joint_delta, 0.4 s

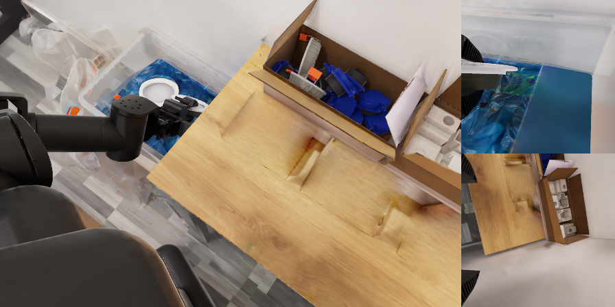R joints -45 -171 -3 -117 -170 69 7, 264 -229 447, 57 9 -81, 15 -99 0, 94. L joints 18 45 -18 -97 -23 42 -7, 343 476 -264, 57 30 -77, -65 -40 -64, 30. Camera 167 -4 674, 20 30 -93, 83 -55 0

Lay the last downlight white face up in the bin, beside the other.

L427467442608473459510470
